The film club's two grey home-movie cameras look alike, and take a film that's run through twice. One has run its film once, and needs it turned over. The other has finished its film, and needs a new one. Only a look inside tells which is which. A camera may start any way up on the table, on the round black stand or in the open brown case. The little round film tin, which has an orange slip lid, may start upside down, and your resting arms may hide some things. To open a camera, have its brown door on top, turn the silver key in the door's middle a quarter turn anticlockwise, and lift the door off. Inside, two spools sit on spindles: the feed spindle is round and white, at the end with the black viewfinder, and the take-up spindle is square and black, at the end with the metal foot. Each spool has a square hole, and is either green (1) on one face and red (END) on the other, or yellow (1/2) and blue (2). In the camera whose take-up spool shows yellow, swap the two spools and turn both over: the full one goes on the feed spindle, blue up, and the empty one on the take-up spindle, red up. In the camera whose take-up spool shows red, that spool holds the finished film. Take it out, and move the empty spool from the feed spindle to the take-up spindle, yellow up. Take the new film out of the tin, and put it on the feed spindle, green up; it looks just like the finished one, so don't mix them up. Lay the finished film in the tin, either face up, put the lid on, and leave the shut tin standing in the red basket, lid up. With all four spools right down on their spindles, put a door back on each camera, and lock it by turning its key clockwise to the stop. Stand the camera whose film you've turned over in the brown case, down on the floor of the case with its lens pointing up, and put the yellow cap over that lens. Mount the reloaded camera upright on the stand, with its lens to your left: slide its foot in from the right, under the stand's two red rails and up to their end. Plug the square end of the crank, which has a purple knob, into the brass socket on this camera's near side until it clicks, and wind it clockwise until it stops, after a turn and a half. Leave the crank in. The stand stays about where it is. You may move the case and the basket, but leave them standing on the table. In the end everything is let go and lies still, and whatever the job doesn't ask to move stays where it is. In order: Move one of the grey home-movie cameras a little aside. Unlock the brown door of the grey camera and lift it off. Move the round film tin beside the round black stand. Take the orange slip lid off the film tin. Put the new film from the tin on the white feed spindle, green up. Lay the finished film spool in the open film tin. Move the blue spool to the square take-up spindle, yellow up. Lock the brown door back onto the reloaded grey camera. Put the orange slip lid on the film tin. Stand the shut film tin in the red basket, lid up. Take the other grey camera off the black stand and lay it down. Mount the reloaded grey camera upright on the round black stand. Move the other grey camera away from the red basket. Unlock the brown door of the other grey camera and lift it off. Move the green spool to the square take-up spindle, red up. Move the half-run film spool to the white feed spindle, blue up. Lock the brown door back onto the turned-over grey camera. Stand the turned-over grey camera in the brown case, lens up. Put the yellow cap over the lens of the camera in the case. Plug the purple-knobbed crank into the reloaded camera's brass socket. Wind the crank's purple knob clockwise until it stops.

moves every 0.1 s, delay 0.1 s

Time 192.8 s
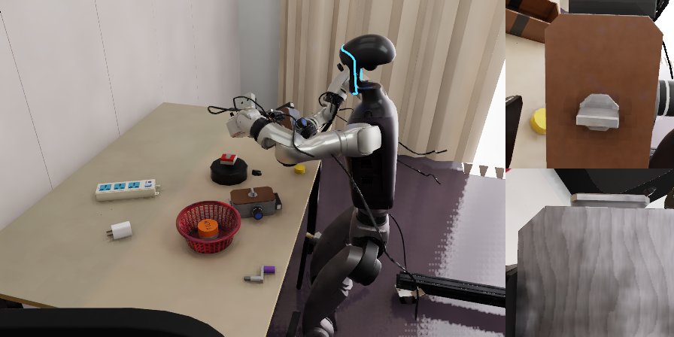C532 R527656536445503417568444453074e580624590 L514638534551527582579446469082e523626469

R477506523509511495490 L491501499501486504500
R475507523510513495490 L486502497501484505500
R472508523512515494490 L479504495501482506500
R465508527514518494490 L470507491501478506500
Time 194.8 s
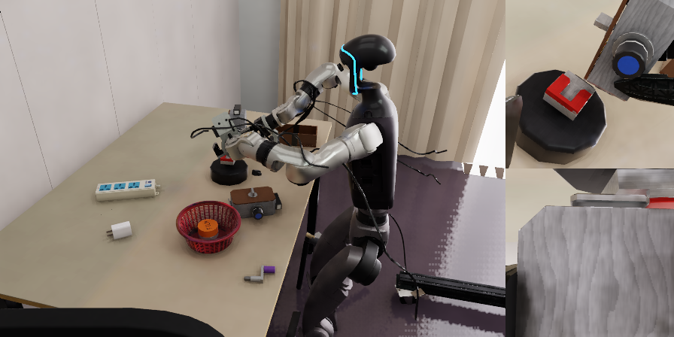C532 R489667559416555500494491401074e560618578 L483647525482531593588463529082e528631458

R484487500508510503490
R486486502507510503490
R488485505506508504490
R490488505504505504490
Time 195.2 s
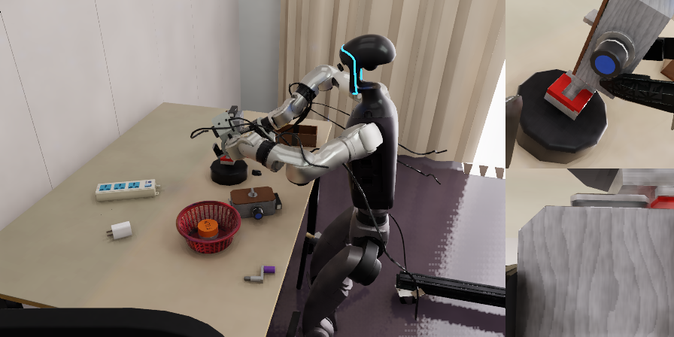C532 R485667557418555512485499401074e556618574 L482648525482531593588463529082e528631458

R492492506502503504490
R493495506502503504490
R494495506502502503490
R495493505502502503490
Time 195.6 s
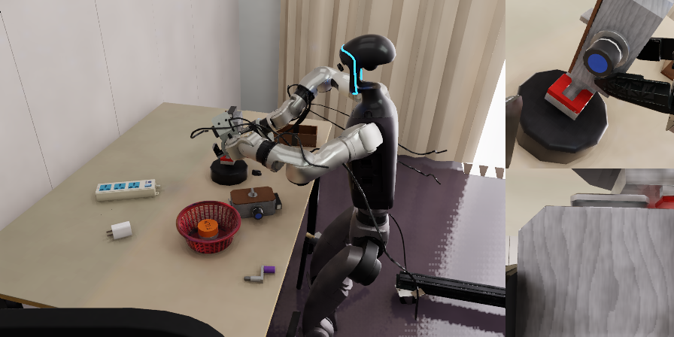C532 R485668557418555514483500401074e555619573 L482647525482531593588464529082e528631458

R494490506502502504490
R495491506502501503490
R495490505502501503490
R495490505502501503490
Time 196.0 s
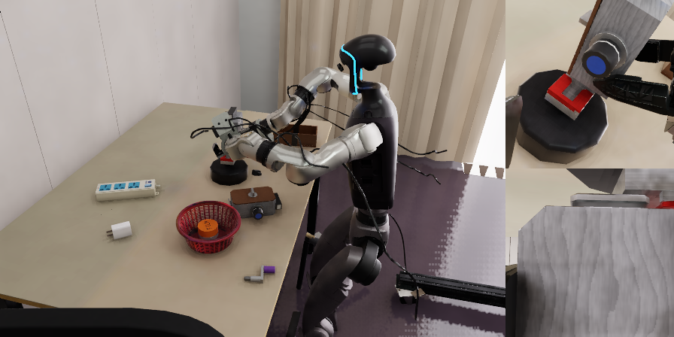C532 R485668558418555514483499402074e555619573 L482647525482531593588464529082e528631458

R495491505502501503490
R496492503502501503490
R498494502
R499497500
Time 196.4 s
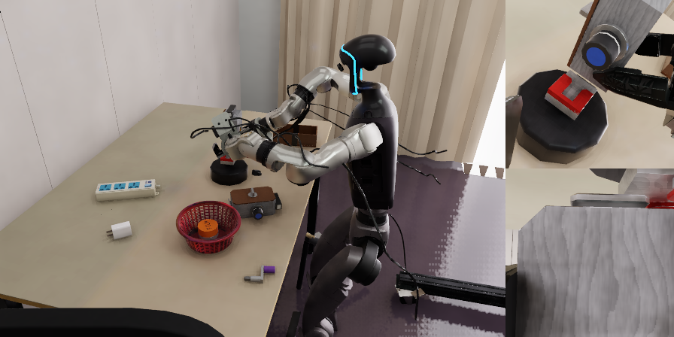C532 R484667559416552516482501402074e555619573 L482647525482531593588464529082e528631458

hold
hold
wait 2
R498502498
R496503496499500500490
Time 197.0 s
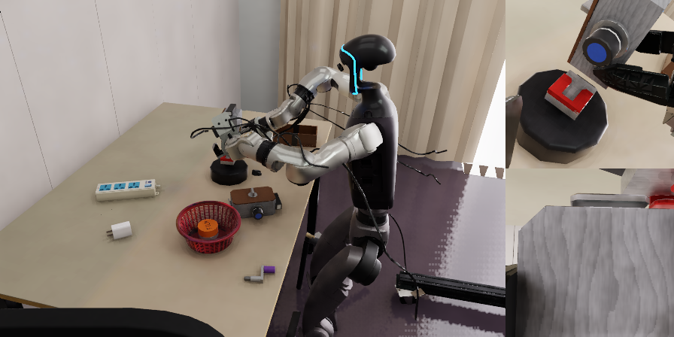C532 R483666559416552516482501402074e555619573 L482647525482531593588463529082e528631458

R495504496
R497505499
R498507499
R500508500
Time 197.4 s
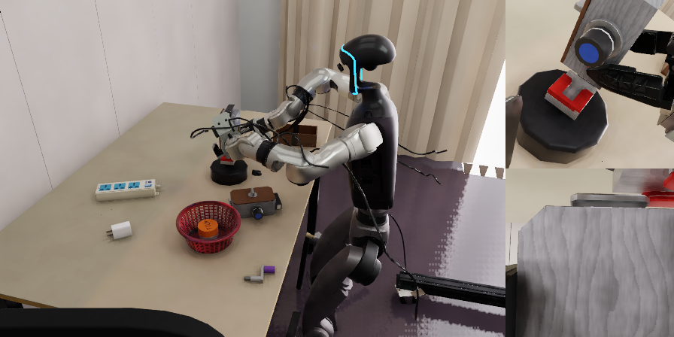C532 R482666558416551517482502402074e554620572 L482647525482531593588463529082e528631458

R500509500
R501508502
R501508501
R501508501
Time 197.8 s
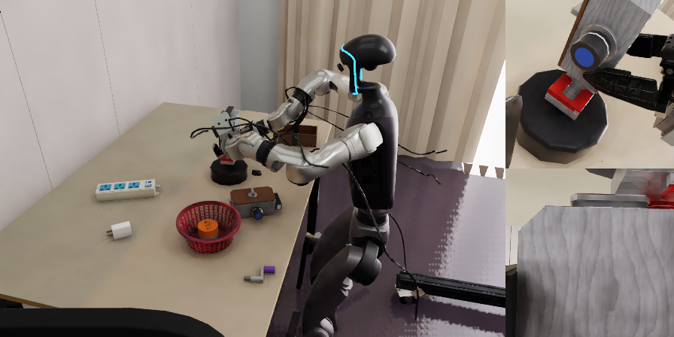C532 R482668558416551516481501402074e554621571 L482647525482531593588463529082e528631458

R501509501
R501509501
R501508501
R501508501
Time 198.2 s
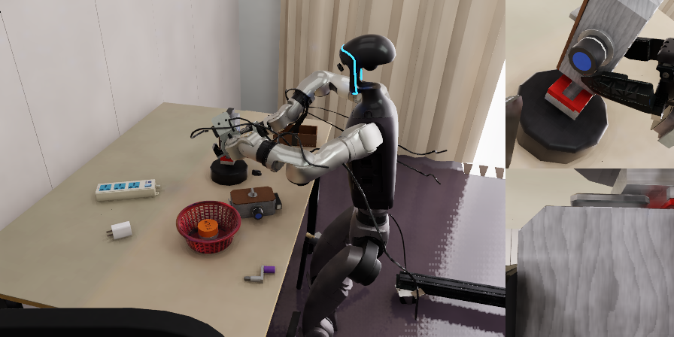C532 R482669558416551516481500402074e553622571 L482647525482531593588463529082e528631458

R501508501
R502508501
R503508501
R503508501
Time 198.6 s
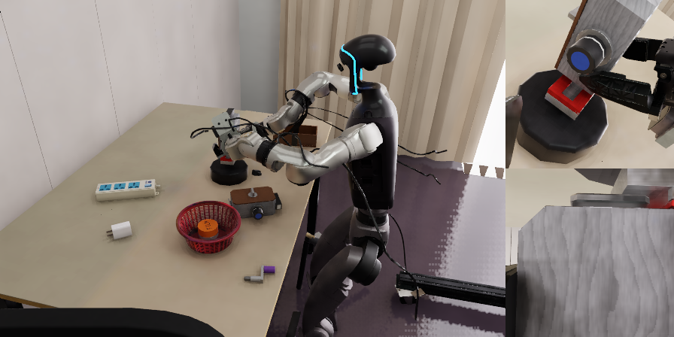C532 R481669558415550516481500402074e553622571 L482647525482531593588463529082e528631458

R503508501
R503508501
R503508501
R503507501
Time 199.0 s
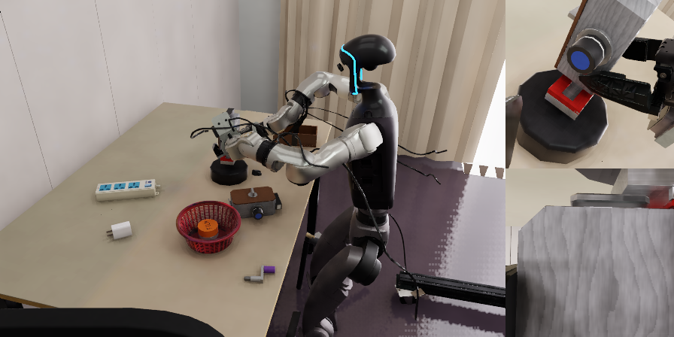C532 R481669558415550516481500402074e553622571 L482647525482531593588463529082e528631458

R500500500500500500490
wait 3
R501498497
R502497495500500498490
R502497494
R502496493500500497490
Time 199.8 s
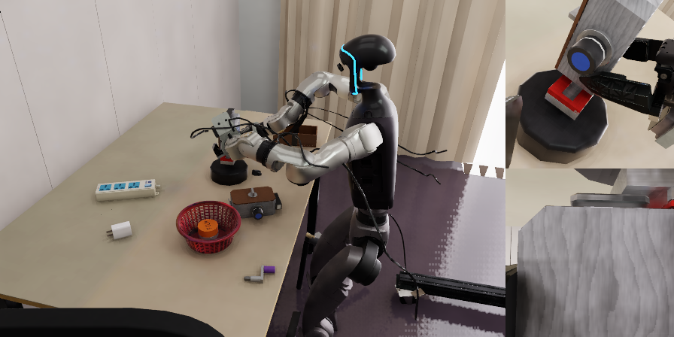C532 R481669558415550517481501402074e553622571 L482647525482531593588463529082e528631458

R500496493
R498495493
R497495493
R497496492
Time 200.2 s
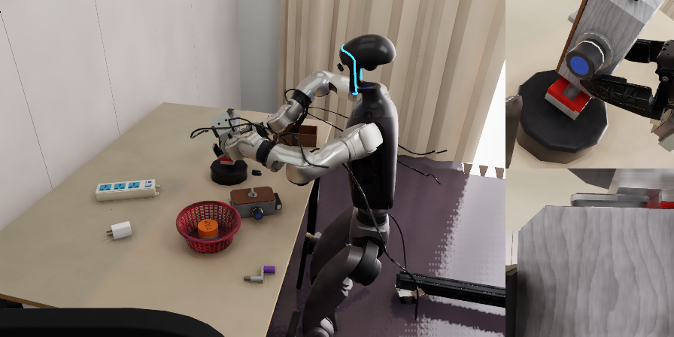C532 R482669557417552518480502402074e553621570 L482647525482531593588463529082e528631458

R498496491498499501490
R498495491
R498495491
R497496490
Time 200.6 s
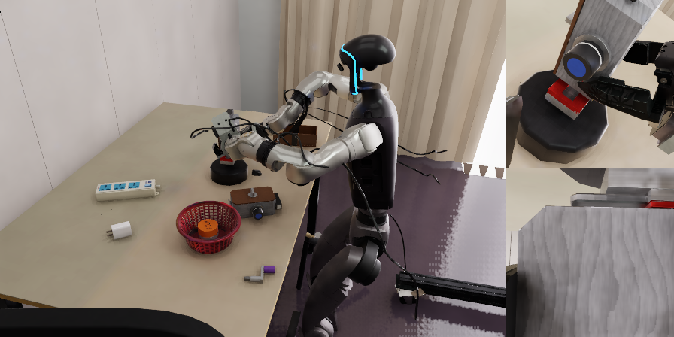C532 R481669555417553518480502402074e552622569 L482647525482531593588463529082e528631458

R498497490
R498499491
R499499494
R499499494
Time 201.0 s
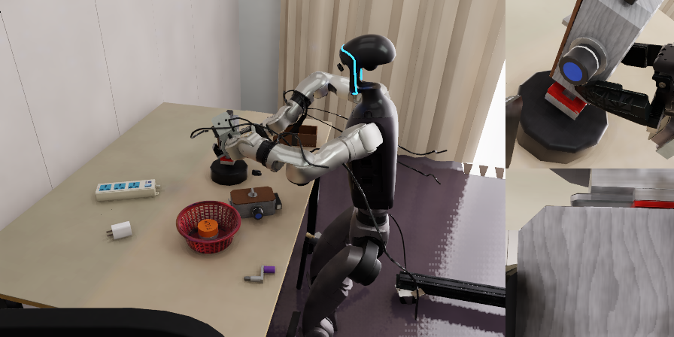C532 R481669554416552517481502402074e552622569 L482647525482531593588463529082e528631458

R500499496
R500499497
R500499497
R500499497
R500499497
R500499497
R499497496
R497496495
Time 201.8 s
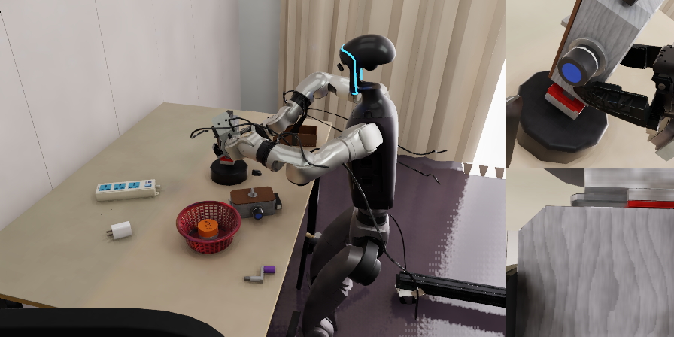C532 R481669554416552517480501402074e551622568 L482647525482531593588463529082e528631458

R497496493
R497497490
R497496491
R497496491
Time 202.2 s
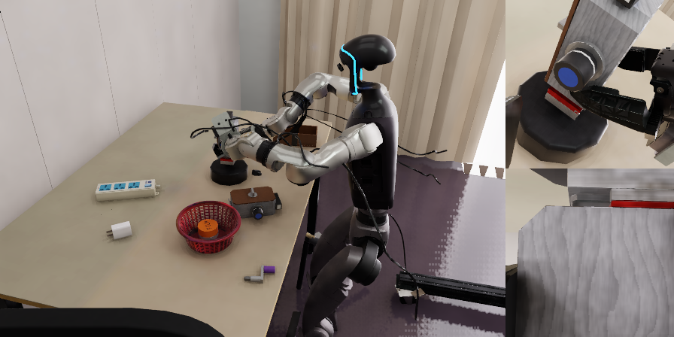C532 R481669551417553516481500402074e551622567 L482647525482531593588463529082e528631458

R497496493
R497496493
R497497493
R498498492
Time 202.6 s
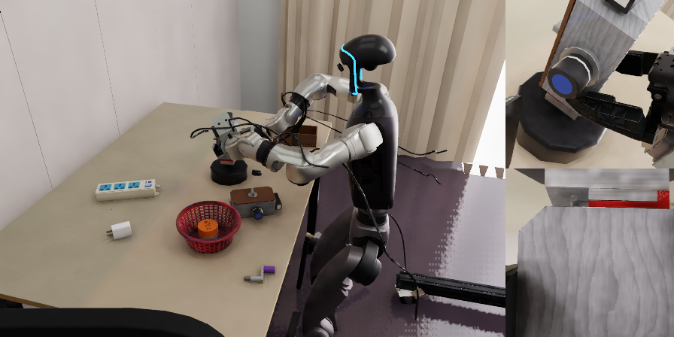C532 R480669550417553518480501402074e550622566 L482647525482531593588463529082e528631458

R498498492
R498498494
R498498495
R498497495
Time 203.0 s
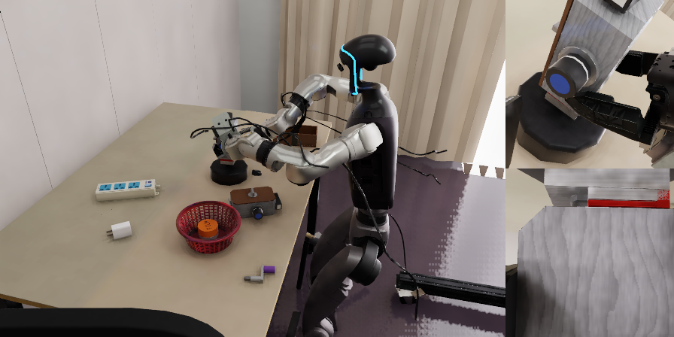C532 R480669550417553519479501402074e550622566 L482647525482531593588463529082e527631458

R498497495
R498497495
R498497495
R498497495
R500500500500500500490
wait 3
R505497497500499500514 L498488503496503507500
R510494497500500500508 L497476506493505514500
R520487493500499500507 L496472507490507518500
R528484495 L497477507488508518500
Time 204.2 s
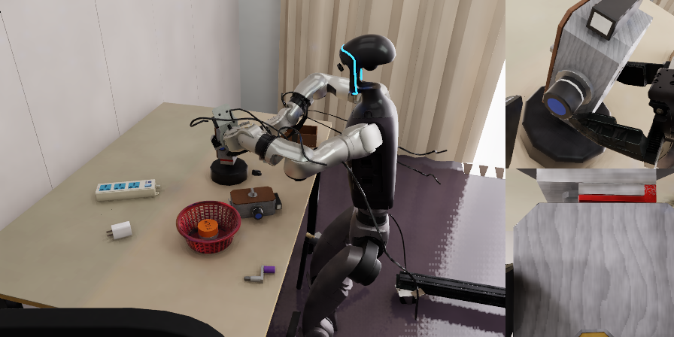C532 R483667548417553518479500402081e551620567 L482640527482533593594477526082e526627460

R533481495 L498484506488509518500
R534482495 L499490505487510518500
R523490500 L500495504488511518500
R512497503 L501495504488512518500
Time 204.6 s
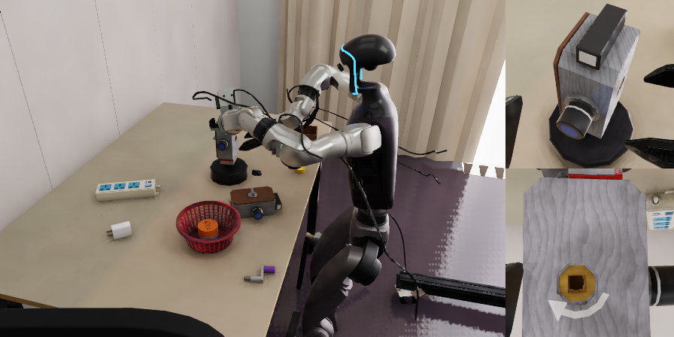C532 R493661544416553515482499402082e554616570 L482634529485542590599501516082e525622464

R503501505 L503499503487513517500
R501500507502502500500 L504500504487513517500
R501500508502503500500 L505504503487514516500
R501500508502502500500 L506506502487515515500
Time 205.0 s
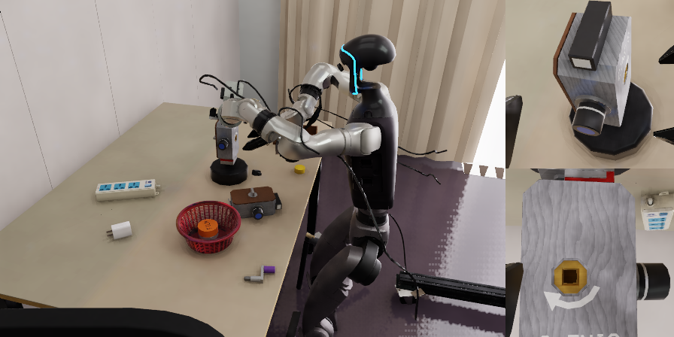C532 R494661544416553516481500402082e554615571 L483633530490551585598521498082e524620466

R501501505 L507508500487515515500
R501502503 L507510499486515515500
R501502502 L508512497486516514500
R501502502 L508513496486517513500
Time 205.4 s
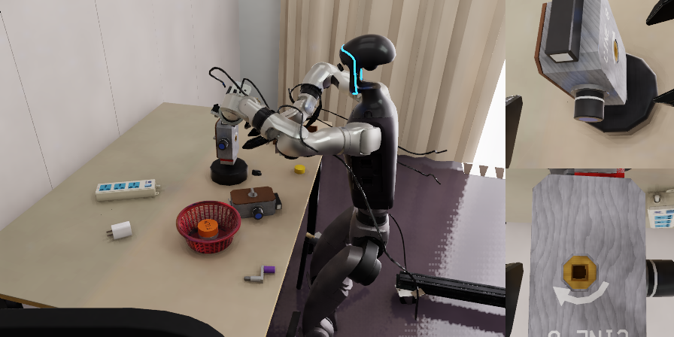C532 R494660545416552517480500402082e555615571 L486636529496562578591535477082e524619468

R501502501 L509516495485517512500
R500502501 L508518494485517512500
L508520492485517512500
L508521490485517511500
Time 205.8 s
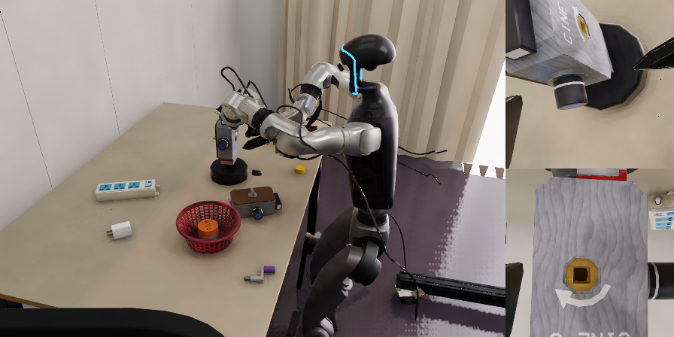C532 R494661545417553517480501402082e555615571 L489642527501574567579541454082e523619468

L507523487484517510500
L507525485483517509500
L506527483483517509500
L506528482483517508500
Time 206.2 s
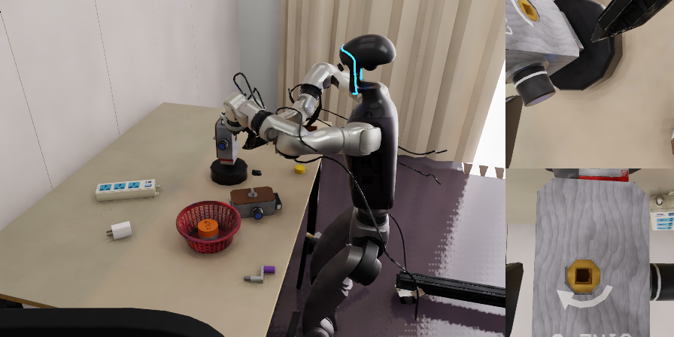C532 R494661546417552518480501402082e555615571 L491650522504585553563539433082e523619468

L506530479482517507500
L505529478482516507500
L504531476481516506500
L503532474481516506500
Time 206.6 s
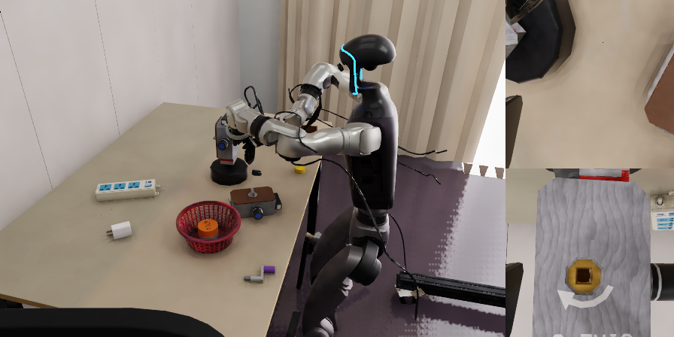C532 R494661546417552518480501402082e555615571 L493659515505594534545528415082e523621468

L502532473482515505500
L501528475484513504500
L501524479486510503500
L500515487491506502500
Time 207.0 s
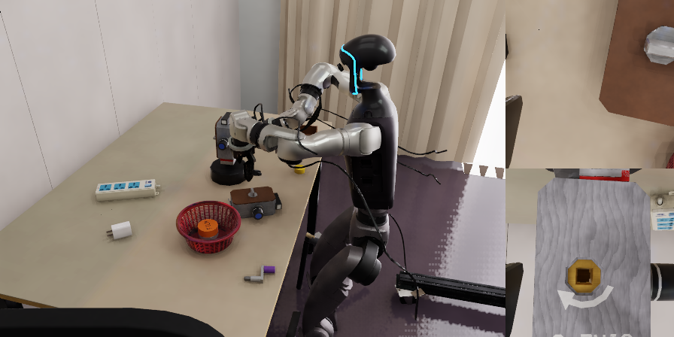C532 R494661546417552518480501402082e555615571 L493669507504599515530514405082e523623468

L500513490493505501500e499496503
L500512491493505501500e499495503
L500512491493505501500
L501511492494504500500
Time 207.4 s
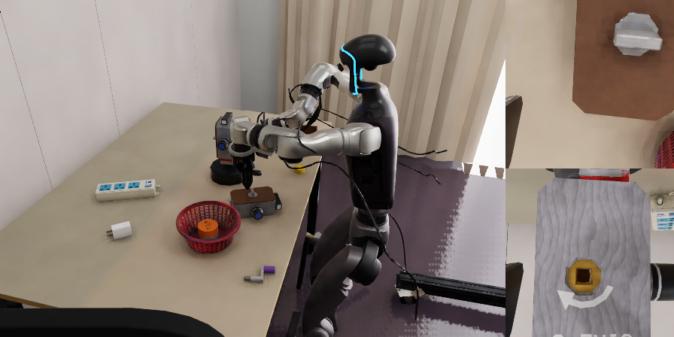C532 R494661546417552518480501402082e555615571 L494673503503600508524507403082e523622468

L499508493495503501500
L499508493495503501500
L500509493496503501500
L500509493496503501500
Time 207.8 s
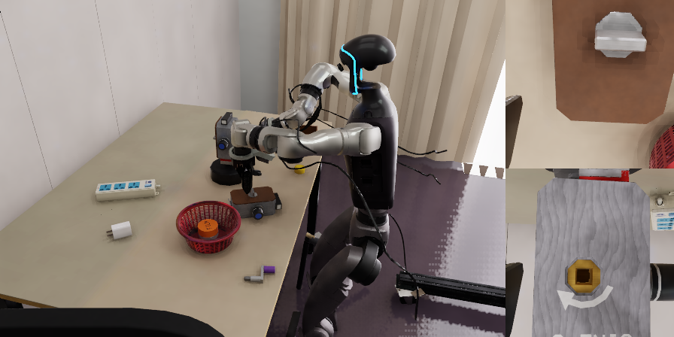C532 R494661546417552518480501402082e555615571 L493675501502600503521502402082e523623469

L500507494496502501500
L500504496497501501500
L500503497
L500502498
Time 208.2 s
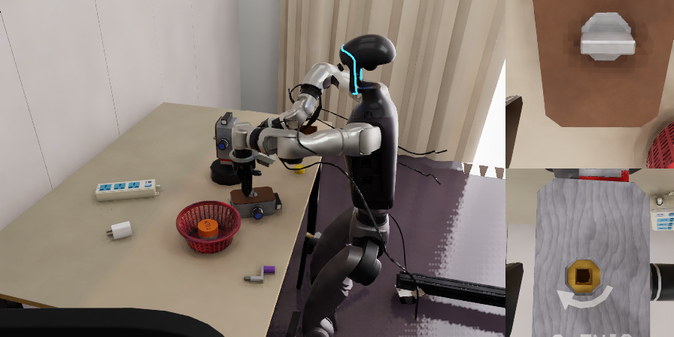C532 R494661546417552518480501402082e555615571 L494676500501600501518500402082e523623468

L499502498
L499502498
L499501499
L500501499
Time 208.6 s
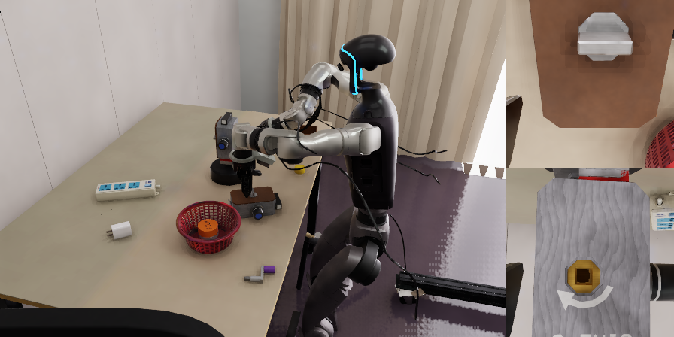C532 R494661546417552518480501402082e555615571 L493677500501600500519500402082e523623468

hold
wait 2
L500506500
L500511500
L500514500
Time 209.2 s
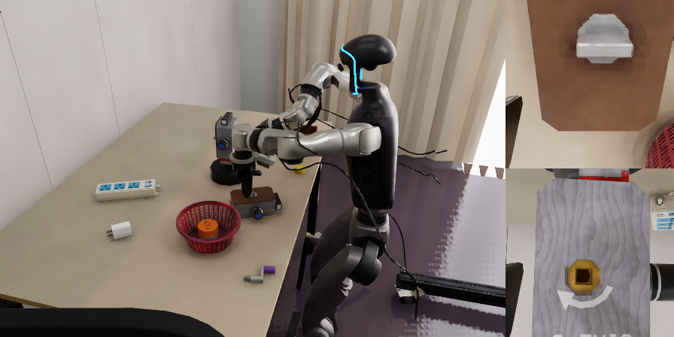C532 R494661546417552518480501402082e555615571 L494679500502600500518500402082e523624469

L499513501
L499512500
L499512500
L499512499
